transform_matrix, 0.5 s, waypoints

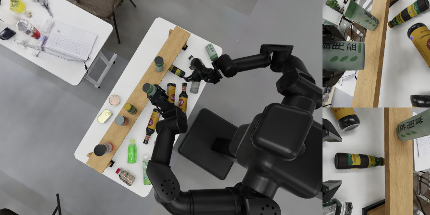R 439 -245 96, 67 -2 -74, -3 -100 0, 76. L 554 6 240, 69 -30 -66, 15 95 -28, 50. Camera 397 176 1124, 7 -12 -99, -86 -51 0
right matrix: 0.739 -0.031 0.673 0.439 -0.021 -1.000 -0.023 -0.245 0.673 0.003 -0.740 0.096; gripper: 0.076
left matrix: -0.711 0.151 0.686 0.554 -0.091 0.949 -0.303 0.006 -0.697 -0.278 -0.661 0.240; gripper: 0.050

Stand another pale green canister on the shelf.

right matrix: 0.740 -0.031 0.672 0.439 -0.021 -1.000 -0.023 -0.246 0.672 0.003 -0.741 0.097; gripper: 0.074
left matrix: -0.427 0.447 0.786 0.596 0.081 0.885 -0.459 -0.006 -0.901 -0.132 -0.414 0.230; gripper: 0.031
